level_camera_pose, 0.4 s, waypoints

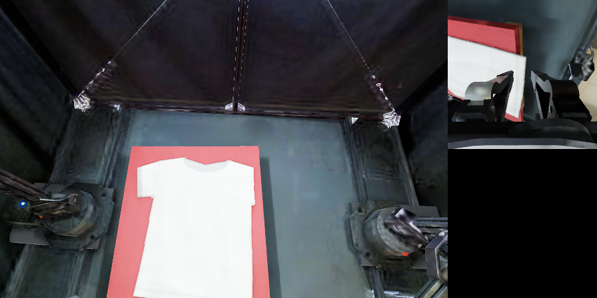R 99 691 -88, -35 86 37, -2 39 -92, 23. L -237 694 -73, 56 77 31, 3 -39 92, 24. Camera 848, 1 89 45, 100 -1 0
R525673228465586537498539408023 L441673232556577531503461592024

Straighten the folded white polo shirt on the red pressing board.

R525674240471593523527531409024 L443674246530587538474469591024
